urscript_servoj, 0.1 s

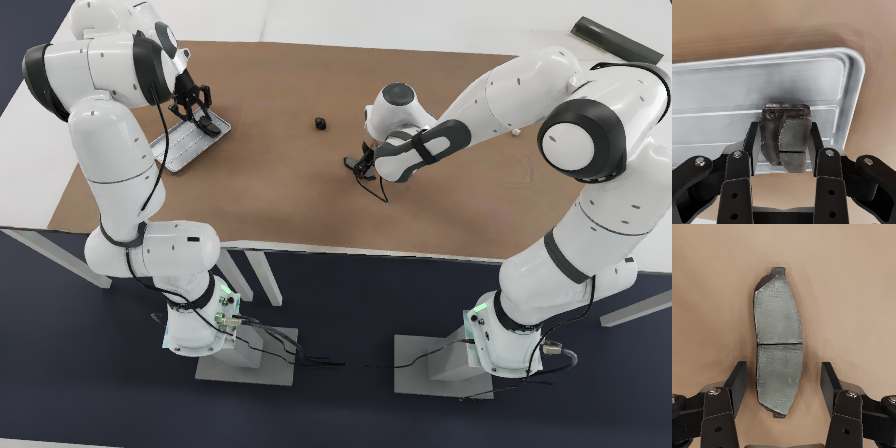R joints 12 12 29 -137 -12 158 -2, 390 -24 15, 10 14 -99, 82 -58 0, 58. L joints 3 23 9 -109 -16 113 -24, 530 497 24, -26 -28 -92, 75 -66 -1, 40. Camera -285 29 969, 45 2 -89, 6 -100 1
servoj([0.2105, 0.2079, 0.5140, -2.3932, -0.2032, 2.7531, -0.0302]) # right
rq_move(86) # right
servoj([0.0478, 0.3968, 0.1527, -1.9106, -0.2880, 1.9719, -0.4231]) # left
rq_move(138) # left

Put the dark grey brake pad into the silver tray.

servoj([0.2259, 0.2044, 0.5059, -2.3949, -0.2130, 2.7568, 0.0095]) # right
rq_move(97) # right
servoj([0.0482, 0.3936, 0.1515, -1.9217, -0.2963, 1.9966, -0.4192]) # left
rq_move(239) # left
